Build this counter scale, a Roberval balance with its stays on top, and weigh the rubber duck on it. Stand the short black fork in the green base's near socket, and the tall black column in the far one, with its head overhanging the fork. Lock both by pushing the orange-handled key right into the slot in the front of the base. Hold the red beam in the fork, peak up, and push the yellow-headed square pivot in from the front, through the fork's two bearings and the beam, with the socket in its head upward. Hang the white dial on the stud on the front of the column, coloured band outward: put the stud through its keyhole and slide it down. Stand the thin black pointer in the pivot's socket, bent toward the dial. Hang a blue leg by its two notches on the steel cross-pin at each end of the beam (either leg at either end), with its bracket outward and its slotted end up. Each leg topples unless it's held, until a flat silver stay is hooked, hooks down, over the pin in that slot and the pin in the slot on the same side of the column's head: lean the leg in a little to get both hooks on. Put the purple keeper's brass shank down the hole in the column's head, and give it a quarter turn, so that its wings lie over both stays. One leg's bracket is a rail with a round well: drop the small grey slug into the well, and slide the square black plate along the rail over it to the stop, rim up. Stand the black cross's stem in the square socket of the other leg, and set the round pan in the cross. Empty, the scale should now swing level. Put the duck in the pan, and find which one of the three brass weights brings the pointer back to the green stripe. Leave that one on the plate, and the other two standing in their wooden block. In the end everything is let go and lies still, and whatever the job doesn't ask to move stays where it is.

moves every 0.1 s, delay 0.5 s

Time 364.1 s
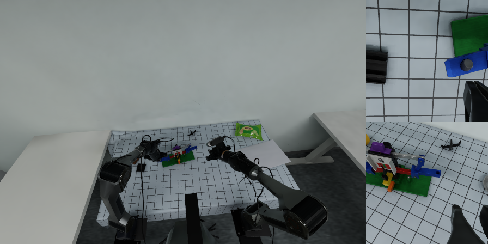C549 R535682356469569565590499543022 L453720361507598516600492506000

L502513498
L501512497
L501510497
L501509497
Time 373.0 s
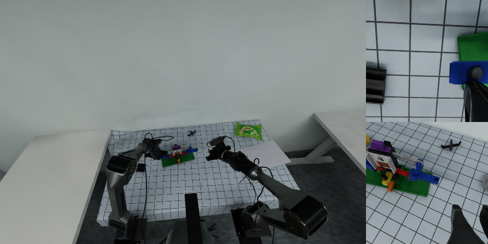C549 R535682356469569565590499543022 L452726368505599513600494506000

hold
hold
hold
L500500499
L501501497
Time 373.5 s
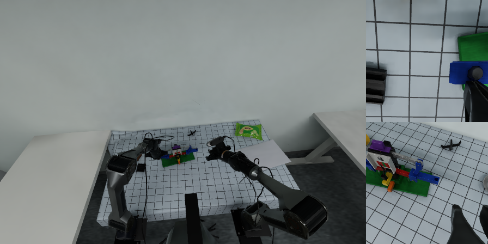C549 R535682356469569565590499543022 L452726368506599512600494506000

L502501495
L502501493
L502501491
L502501490
L503501488
L503501488
L503495490
L502489492
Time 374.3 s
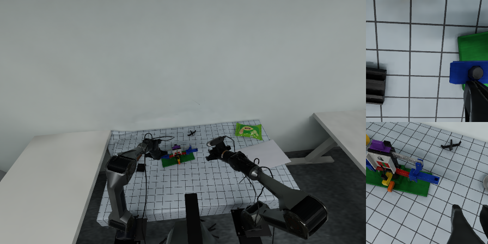C549 R535682356469569565590499543022 L452727368506599514600493506000

L500483494
L499478496
L498473499
L497469503
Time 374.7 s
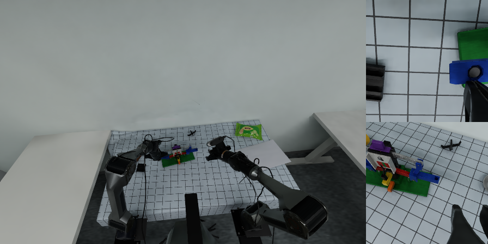C549 R535682356469569565590499543022 L453726366506599514600493506000

L498477501
L497487498
L497494496
L497496496
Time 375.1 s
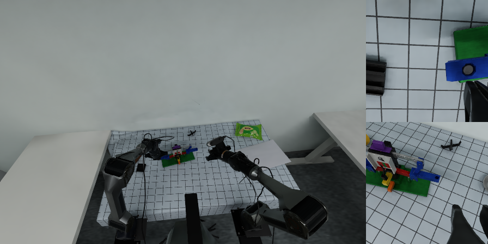C549 R535682356469569565590499543022 L453720367506599515600493506000

L498496497
L498496497
L498497498
L499498498
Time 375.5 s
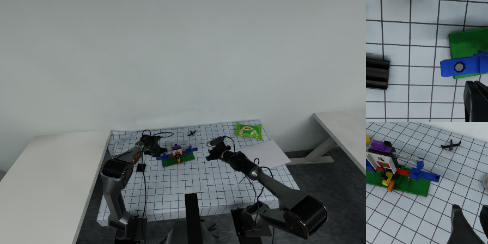C549 R535682356469569565590499543022 L453716367506599514600493507000

hold
hold
hold
hold
L493501491498496500500
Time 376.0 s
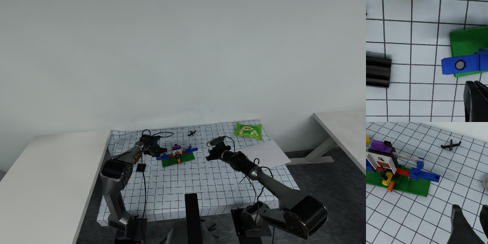C549 R535682356469569565590499543022 L453715367506599513600493506000

L486502482496491499500
L480504473494486499500
L477506467492482498500
L477508466492479498500
L478509467491478497500
L480510470492477497500
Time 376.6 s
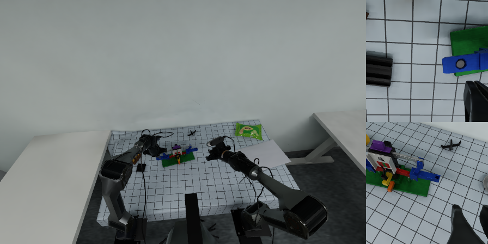C549 R535682356469569565590499543022 L451714365506599513599493508000

L482510472492476497500
L483510476492476497500
L485510479493475497500
L486510482493476497514
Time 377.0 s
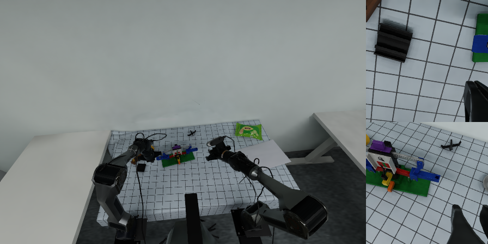C549 R535682356469569565590499543022 L443716356505600507596494527000

L487510484493476497510
L488510488494476497540
L489510490494476497533
L489511493494475497540
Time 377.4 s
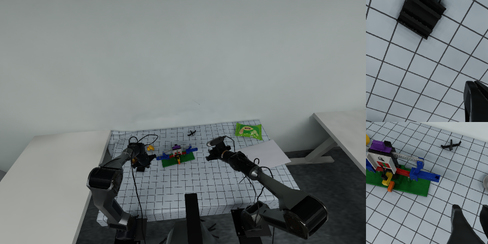C549 R535682356469569565590499543022 L436718348506600502586494550000

L490513496493475497530
L489515499493475497520
L489515503494476497507
L489514509495476497500
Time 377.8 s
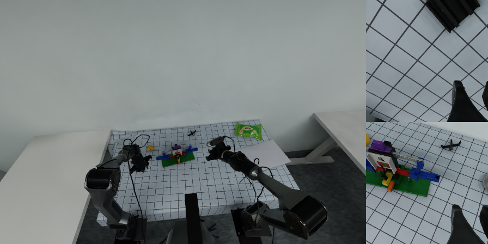C549 R535682356469569565590499543022 L431720345508600499571495570042

L488514514496476497500
L488515519496476497500
L488515520497478498500
L491513517498482498500
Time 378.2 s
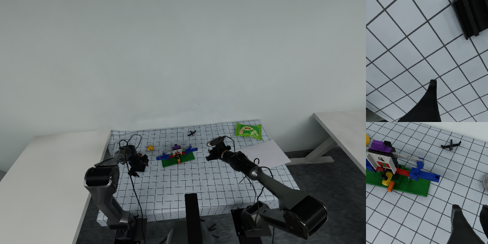C549 R535682356469569565590499543022 L427723345511599496551498586074

L493511514498486498500
L494510513499488498500
L495510511499490498500
L496509509499491499500
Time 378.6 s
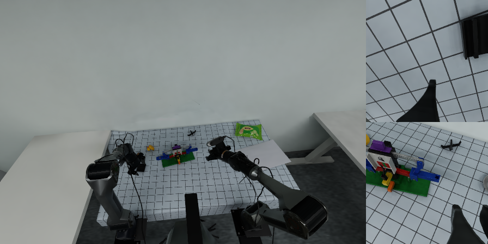C549 R535682356469569565590499543022 L421727351514599496527500596074

L497509508499492499500
L498508508499493499500
L497508508499493499500
L497508508499493499500
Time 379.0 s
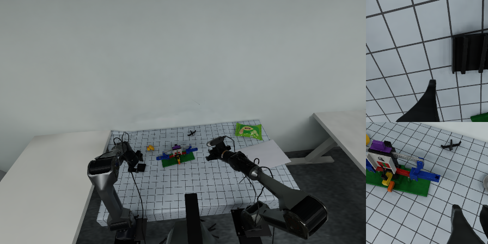C549 R535682356469569565590499543022 L419728354516599497518500598074

L499508505499494499500
L500507502499495498500
L501506500499496498500
L501505500499497499500
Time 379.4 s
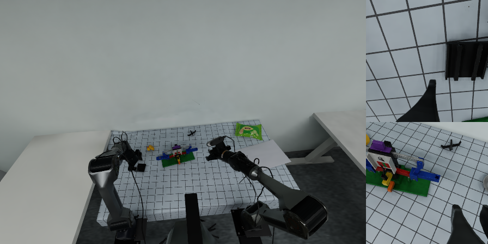C549 R535682356469569565590499543022 L417730357516599498512500599074

L502505500
L502505500
L502504501
L501502501
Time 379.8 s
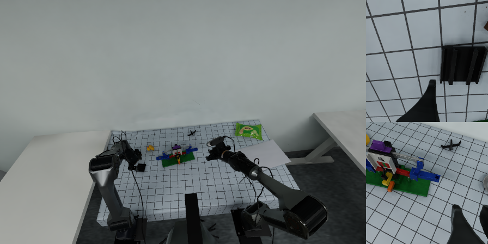C549 R535682356469569565590499543022 L417730358516599498510500600074

hold
hold
hold
L502508501
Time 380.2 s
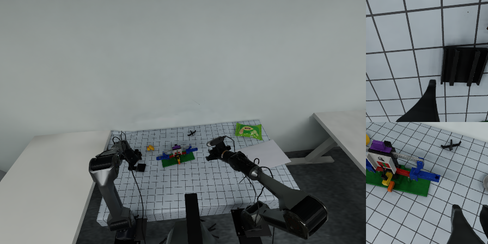C549 R535682356469569565590499543022 L417731358517599497508501600074

L503515501
L502517501
L503516499
L503514497
L504513496
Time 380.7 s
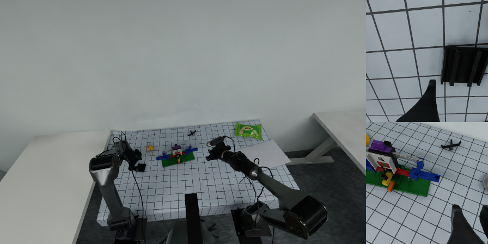C549 R535682356469569565590499543022 L417732358517598497507501600074

L503511495
L504511495
L504511495
L504511495
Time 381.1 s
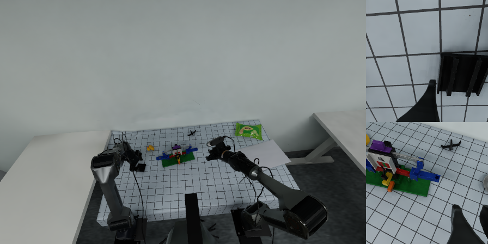C549 R535682356469569565590499543022 L417737359517599499505500600074

L503508494
L502505494499502500488
L502503494499502500488
L502502495499502500493
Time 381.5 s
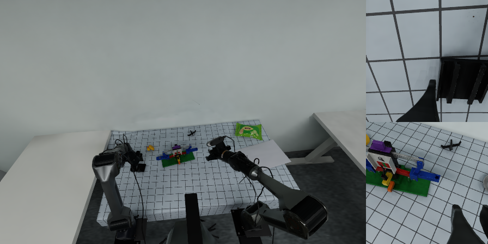C549 R535682356469569565590499543022 L418740359517599499505500600074

L502502495
L502502495
L502502495
L501501497500501500492
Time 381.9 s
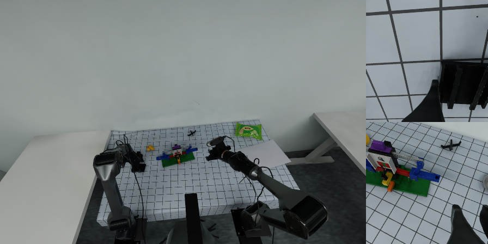C549 R535682356469569565590499543022 L418741359517599499505500600063

L500500499500500500492
hold
hold
hold
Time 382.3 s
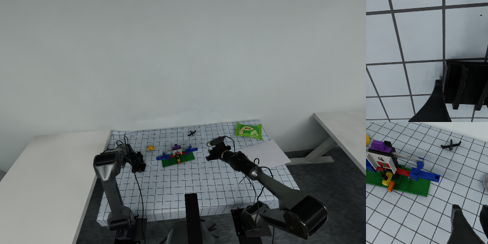C549 R535682356469569565590499543022 L418742358517599498506501600062

hold
L500499501500500500460
L500500500500500500460
L500500501500500500460
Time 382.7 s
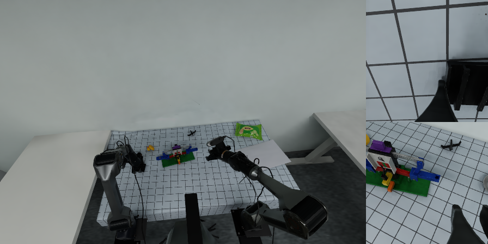C549 R535682356469569565590499543022 L418742358517599498507501600056

L500500501501500500460
L500500501500500500460
hold
hold
hold
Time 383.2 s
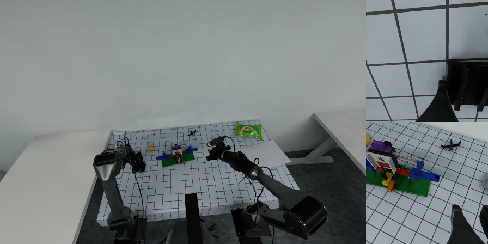C549 R535682356469569565590499543022 L418742358517599498507501600055

hold
R498499499496503502505 L500491501502501501490
R495497499492505504505 L500483502503502502490
R492496498488508507508 L500480505506505504490
R491497497485509509506 L499481504508508506490
R489497496483510510510 L500484505511510509490
R487497495482510511507 L499486509513512510490
R487496495481510512510 L501485513515513510490
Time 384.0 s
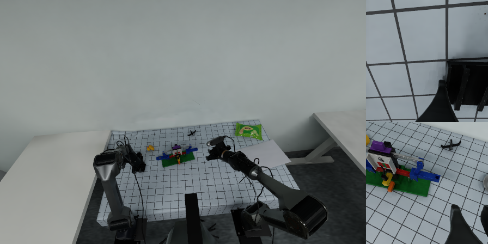C549 R535681357470570564591502541027 L418740359517599500507499600055

R487496495481509513507 L502484515516514510490
R488496495481509514511 L504482516517515510490
R488495495481509515508 L506481516518516510490
R487495495482508516510 L508480517518516509490
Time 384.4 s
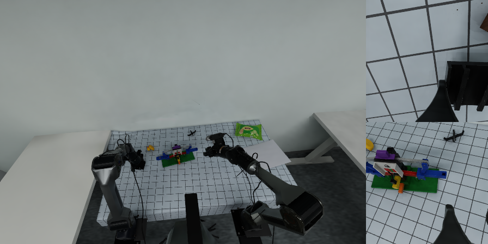C549 R532679356469577555594517530038 L419735361509599509517490598055

R487494495482508516507 L510479518518516508490
R487494495483507517511 L513477518518516508490
R487493495483507517508 L516476518518517508490
R486493496484506518509 L519475517518517507490
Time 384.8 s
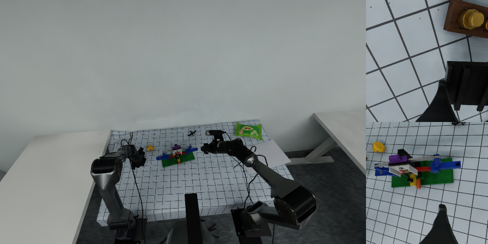C549 R527677355462582543593535515052 L420730366501597525533476591055

R486492496484505519506 L521474516519517506490
R485492496485504520505 L523473515519517505490
R485492495487503520500 L525472514519518505490
R485491496488503521500 L528471513519518504490
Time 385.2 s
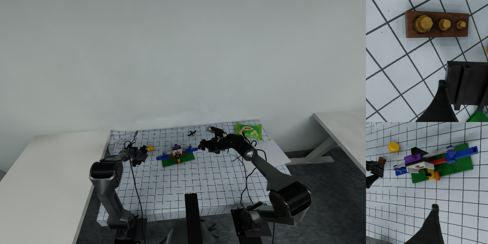C549 R523675354451581531585552498066 L424724372499590543550464578055

R485491495489503521500 L530471511519518504490
R486493494489502522500 L533470508518518503490
R486493493489502522500 L535469506518519503490
R486493494491502523500 L537469504518519502490
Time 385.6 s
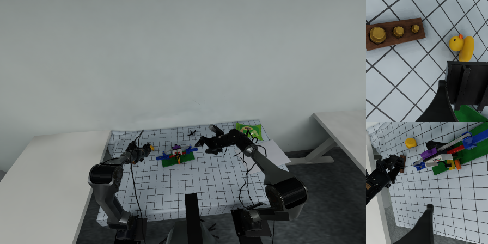C549 R519673354437574522572567482073 L431716377503581559565454560055

R485492494492502523500 L538469502519519501490
R490494495495500516500 L539469498518519500490
R494496496497499509500 L540469496518519500490
R498499496499498504500 L529477496513514500490
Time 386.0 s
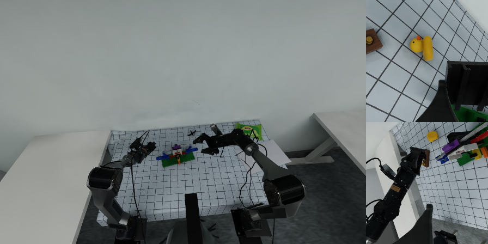C549 R514669354420558518551580468073 L442707381514567573578447534055

R499501495499498502500 L529477494513514499490
R499501495 L532476491513515499490
R499501495 L527479492511513499490
R499501496 L530477489512514499490
